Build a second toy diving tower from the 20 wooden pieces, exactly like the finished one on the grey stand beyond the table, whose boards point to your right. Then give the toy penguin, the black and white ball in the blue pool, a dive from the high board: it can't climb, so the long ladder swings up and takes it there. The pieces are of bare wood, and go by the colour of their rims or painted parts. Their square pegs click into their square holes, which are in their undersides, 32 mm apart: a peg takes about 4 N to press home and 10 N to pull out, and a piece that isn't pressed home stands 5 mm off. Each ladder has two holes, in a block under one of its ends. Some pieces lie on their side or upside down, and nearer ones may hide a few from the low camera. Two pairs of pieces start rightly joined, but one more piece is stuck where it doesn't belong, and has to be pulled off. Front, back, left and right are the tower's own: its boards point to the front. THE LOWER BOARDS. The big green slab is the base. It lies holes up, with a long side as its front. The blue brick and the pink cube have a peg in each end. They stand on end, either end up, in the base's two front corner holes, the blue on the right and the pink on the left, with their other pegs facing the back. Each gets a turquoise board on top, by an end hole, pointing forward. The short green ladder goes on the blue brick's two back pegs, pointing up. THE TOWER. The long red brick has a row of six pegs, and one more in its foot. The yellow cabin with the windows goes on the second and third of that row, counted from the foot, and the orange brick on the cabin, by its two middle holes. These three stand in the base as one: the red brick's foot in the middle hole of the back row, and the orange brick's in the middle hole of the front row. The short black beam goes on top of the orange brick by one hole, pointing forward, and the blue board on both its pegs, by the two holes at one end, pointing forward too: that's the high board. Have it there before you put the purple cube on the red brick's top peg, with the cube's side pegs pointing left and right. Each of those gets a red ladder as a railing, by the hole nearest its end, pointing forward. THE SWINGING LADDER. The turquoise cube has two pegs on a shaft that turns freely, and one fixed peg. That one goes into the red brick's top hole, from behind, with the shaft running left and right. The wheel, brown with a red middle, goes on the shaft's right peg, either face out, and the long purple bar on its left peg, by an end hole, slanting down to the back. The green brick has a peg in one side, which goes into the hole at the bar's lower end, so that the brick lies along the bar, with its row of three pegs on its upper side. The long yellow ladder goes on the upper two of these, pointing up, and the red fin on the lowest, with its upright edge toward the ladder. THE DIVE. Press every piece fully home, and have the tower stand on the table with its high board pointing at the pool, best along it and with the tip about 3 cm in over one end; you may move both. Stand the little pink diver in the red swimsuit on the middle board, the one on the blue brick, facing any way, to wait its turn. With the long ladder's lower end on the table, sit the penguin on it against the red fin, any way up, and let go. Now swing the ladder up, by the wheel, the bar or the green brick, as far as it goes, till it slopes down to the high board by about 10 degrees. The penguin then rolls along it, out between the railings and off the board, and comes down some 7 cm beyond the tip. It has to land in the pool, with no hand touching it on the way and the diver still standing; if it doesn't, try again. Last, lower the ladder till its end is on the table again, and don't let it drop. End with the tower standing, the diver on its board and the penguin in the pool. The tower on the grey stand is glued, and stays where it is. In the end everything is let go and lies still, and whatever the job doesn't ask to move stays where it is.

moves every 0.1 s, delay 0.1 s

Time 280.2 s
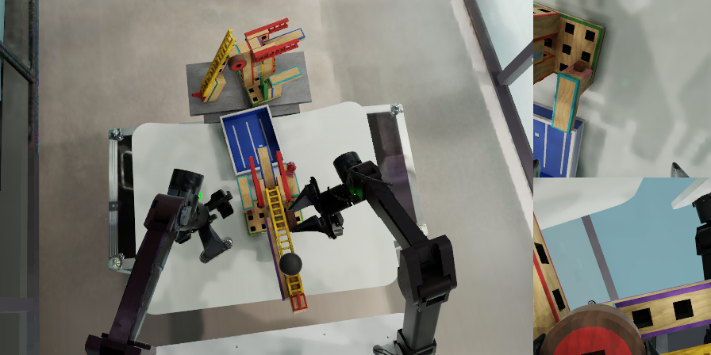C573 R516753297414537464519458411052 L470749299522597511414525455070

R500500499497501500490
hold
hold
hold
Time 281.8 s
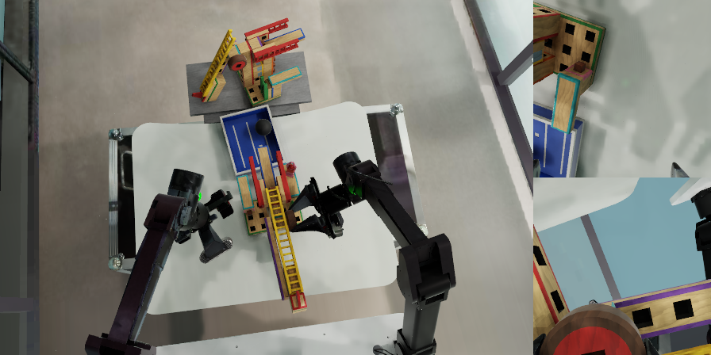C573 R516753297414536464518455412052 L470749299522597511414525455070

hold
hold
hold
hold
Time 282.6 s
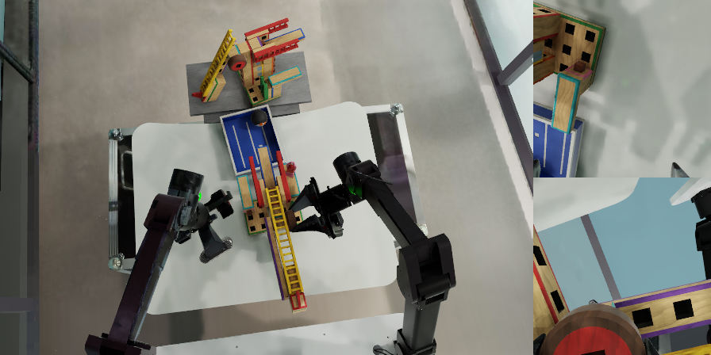C573 R516753297414536464518455412052 L470749299522597511414525455070

hold
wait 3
R500500500502500500490
R500500500504500501490
R500500500509500502490
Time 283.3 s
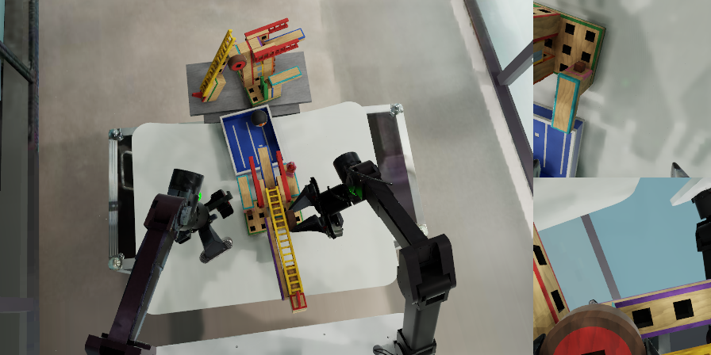C573 R516753297414536465518458411052 L470749299522597511414525455070

R499500500513500503490
R499500500518500503490
R499500501520500504490
R500500501521500504490
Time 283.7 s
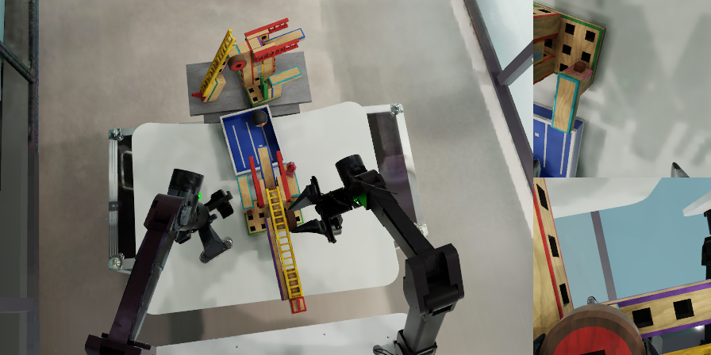C573 R516753297412539473519478404052 L470749299522597511414525455070

R500500501520500504490
R500500501521500504490
R499500501521499505490
R499500501521499505490
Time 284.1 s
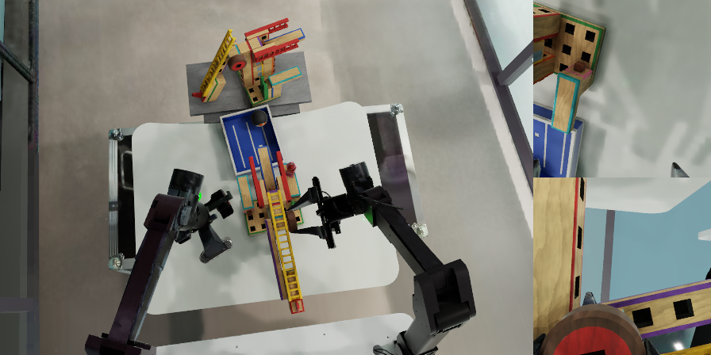C573 R516753297410540484520505402052 L470749299522597511414525455070

R499500501522500505490
R500500501522500504490
R500500502522500504490
R500500501522500504490
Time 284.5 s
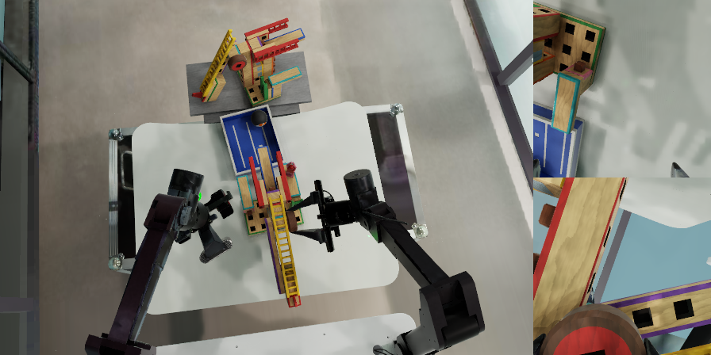C573 R516753298407537494519531407052 L470749299522597511414525455070

R500500501522500505490
R499499501523500505490
R499499502523500504490
R500499502521500503490
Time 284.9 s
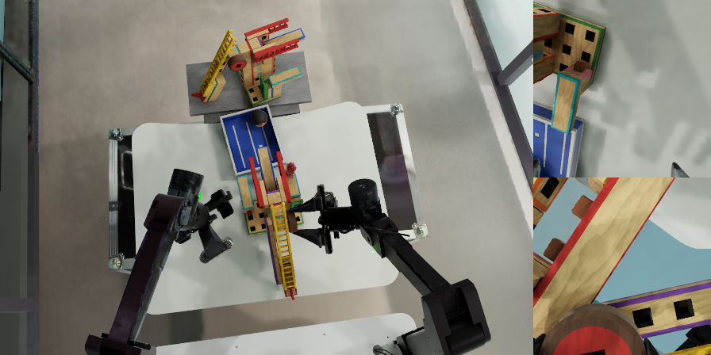C573 R516753298405532504516555418052 L470749299522597511414525455070

R500500502519499503490
R500500501515499503490
R499500500513499503490
R499500499509499502490
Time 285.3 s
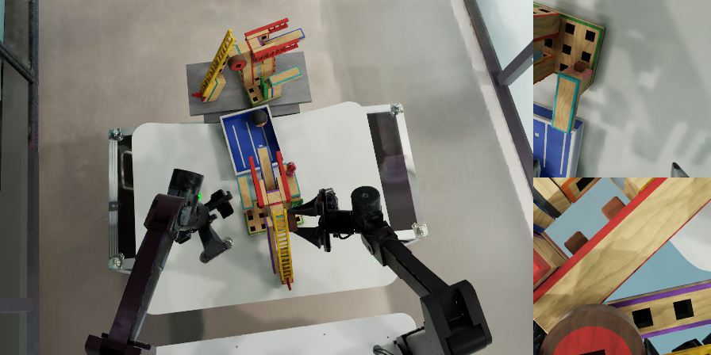C573 R516752298404528509514570430052 L470749299522597511414525455070

R499500500507499501490
R500501499504499501490
R500501499503499500490
hold
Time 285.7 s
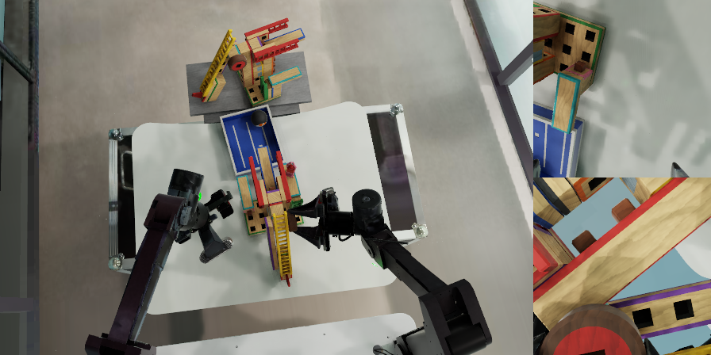C573 R516752298404527511513573432052 L470749299522597511414525455070

hold
hold
R499501499501499500523
R499500499500499500523
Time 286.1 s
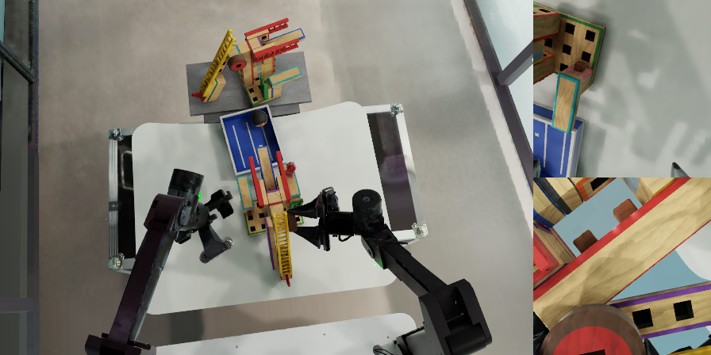C573 R516753298404527511513573434056 L470749299522597511414525455070

R500500500500500500517
R500498500
R499497501
R499497501
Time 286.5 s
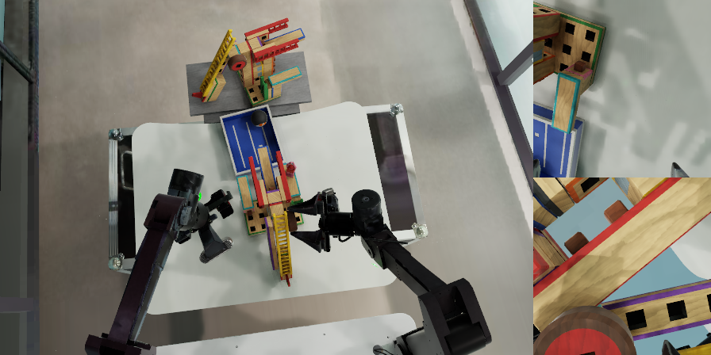C573 R516753298404528510514572433073 L470749299522597511414525455070

R500497501
R505496502
R510495502500501500500
R522494499
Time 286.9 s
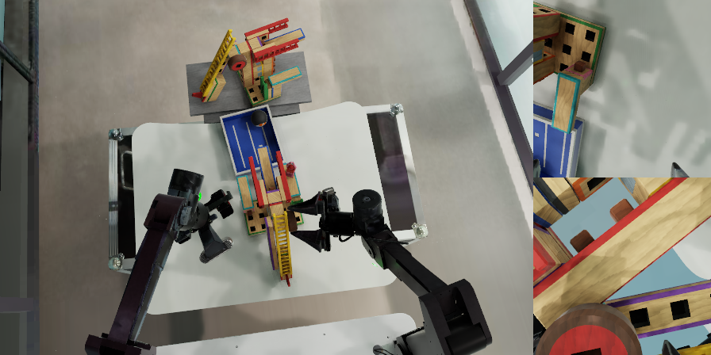C573 R517752299404527511513574433073 L470749299522597511414525455070

R530493496
R535491494
R534490493
R530492493
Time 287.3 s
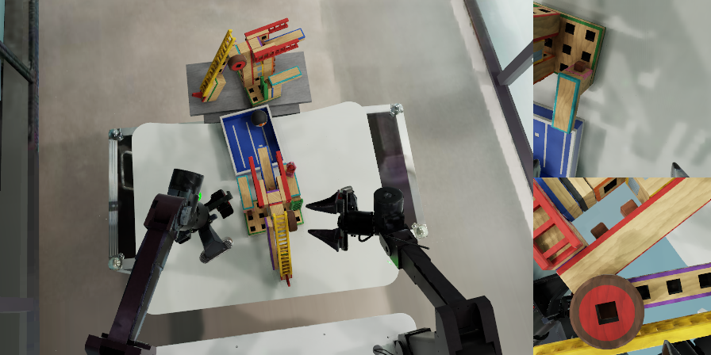C573 R530748298405527512512574433073 L470749299522597511414525455070

R525494493
R516498493
R510499494
R505499496
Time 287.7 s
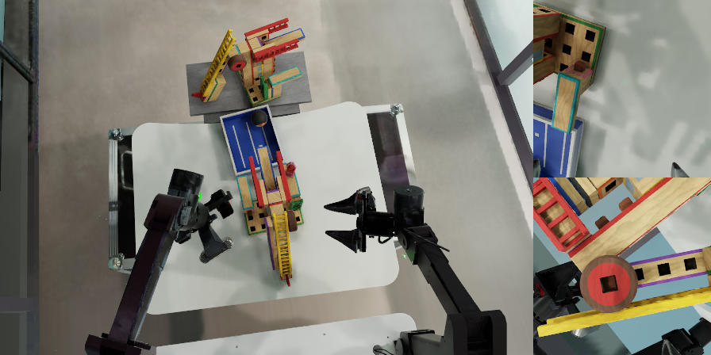C573 R537747297405527512513573433073 L470749299522597511414525455070

R501498497
R500498498
R499498498
R500498498
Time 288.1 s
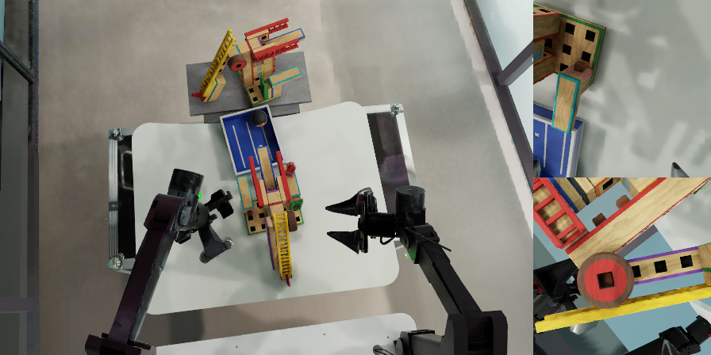C573 R537747297405527512513573433073 L470749299522597511414525455070

R500499498
R500499498
hold
hold
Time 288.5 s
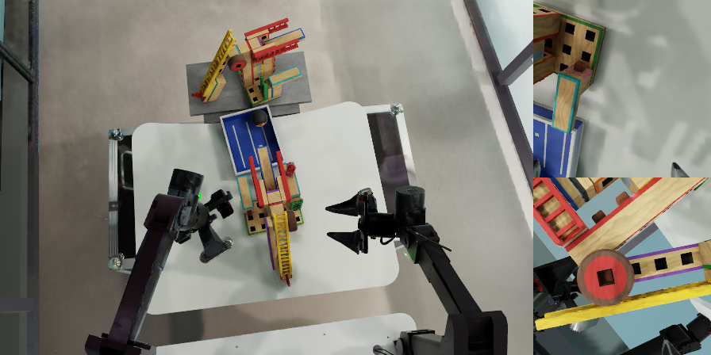C573 R537746296404527511513573433073 L470749299522597511414525455070

hold
hold
hold
hold
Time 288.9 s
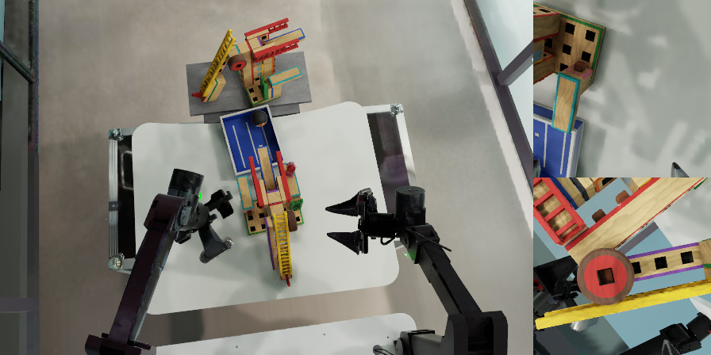C573 R537746296404527511513573433073 L470749299522597511414525455070

hold
hold
hold
hold
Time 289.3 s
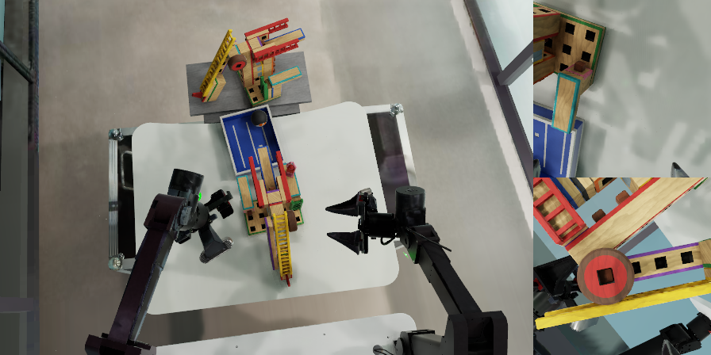C573 R537746296404527511513573433073 L470749299522597511414525455070

hold
hold
hold
hold
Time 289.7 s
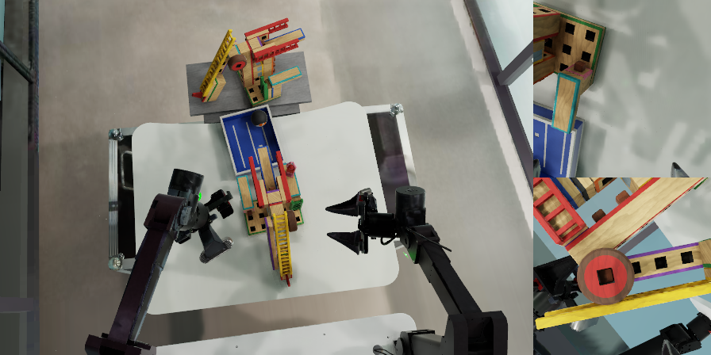C573 R537746296404527511513573433073 L470749299522597511414525455070

done
